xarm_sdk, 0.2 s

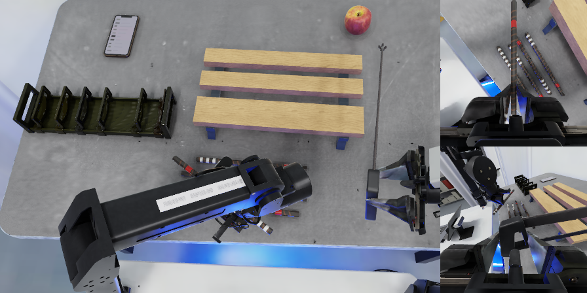R 213 -215 171, 11 89 -44, 94 -24 -24, 56. L 190 43 107, 20 24 -95, 80 -60 2, 12. Camera -16 0 863, 41 10 -91, 5 -99 -9
right.set_servo_cartesian([212.5, -215.2, 171.0, -151.8, -59.8, 50.9])
right.set_gripper_position(531)
left.set_servo_cartesian([190.0, 43.1, 106.8, 178.9, -18.1, 53.8])
left.set_gripper_position(114)

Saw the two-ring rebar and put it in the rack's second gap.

right.set_servo_cartesian([212.6, -215.2, 171.1, -151.9, -59.8, 50.9])
right.set_gripper_position(146)
left.set_servo_cartesian([226.2, 48.8, 113.5, 179.2, -20.1, 28.2])
left.set_gripper_position(0)
